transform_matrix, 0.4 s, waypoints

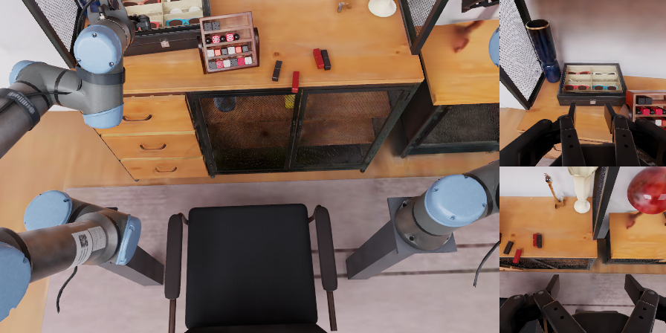R 375 -529 421, 48 1 -87, 2 -100 0, 87. L 434 288 365, 81 10 -58, 12 -99 0, 40. Camera -280 -5 1078, 40 1 -91, -3 -100 -2
right matrix: 0.874 0.018 0.485 0.375 0.014 -1.000 0.011 -0.529 0.485 -0.003 -0.875 0.421; gripper: 0.087
left matrix: 0.575 0.117 0.810 0.434 0.068 -0.993 0.096 0.288 0.816 0.000 -0.579 0.365; gripper: 0.040

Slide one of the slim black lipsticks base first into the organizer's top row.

right matrix: 0.874 0.018 0.485 0.378 0.014 -1.000 0.011 -0.528 0.485 -0.003 -0.875 0.420
left matrix: 0.576 0.115 0.809 0.425 0.067 -0.993 0.094 0.302 0.815 0.000 -0.580 0.374
